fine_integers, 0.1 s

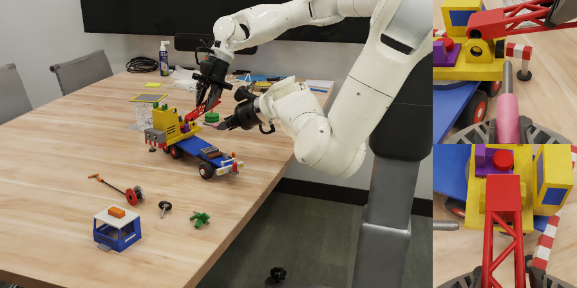R 553 -162 120, 21 45 -87, 96 -24 11, 24. L 467 -92 87, 84 -22 -50, -26 -97 -1, 14. Camera 47 1043 529, 33 -86 -38, -93 -36 -1
55321,-16172,12016,-22161,-17728,-6709,2374,46657,-9165,8663,25879,-3476,15052,1371

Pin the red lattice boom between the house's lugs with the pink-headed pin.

55534,-16291,11633,-21979,-17141,-5762,1218,46637,-9163,8653,25881,-3479,15048,44
